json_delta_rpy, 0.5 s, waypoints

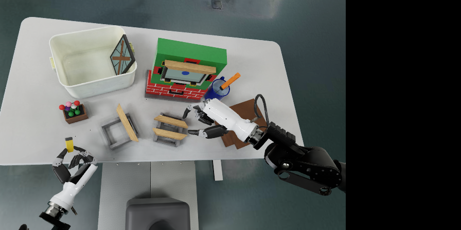R 351 21 215, -32 88 -35, 84 44 33, 35, tips -65 119 176, -73 174 192, -67 123 143, -86 121 132, -107 126 124. L 293 349 72, 85 48 -22, 38 -84 -38, 16, tips 31 117 190, 33 171 200, 40 128 150, 61 130 141, 82 136 135. Camera 195 170 748, 31 -19 -93, 0 -98 20

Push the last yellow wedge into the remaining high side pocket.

{"right": {"position": {"x": -4.2, "y": 28.0, "z": -38.3}, "rotation": {"roll": 6.7, "pitch": 32.7, "yaw": -6.0}, "grip": 0.43, "thumb": {"thumb_x": 0.3, "thumb_y": 0.7, "thumb_z": -0.2}, "index": {"index_x": 0.0, "index_y": -0.2, "index_z": 0.0}}, "left": {"position": {"x": 14.0, "y": -54.5, "z": 25.5}, "rotation": {"roll": 29.2, "pitch": -8.0, "yaw": -19.0}, "grip": 0.00, "thumb": {"thumb_x": 0.0, "thumb_y": 0.1, "thumb_z": 0.0}, "index": {"index_x": 0.0, "index_y": -0.1, "index_z": 0.0}}}
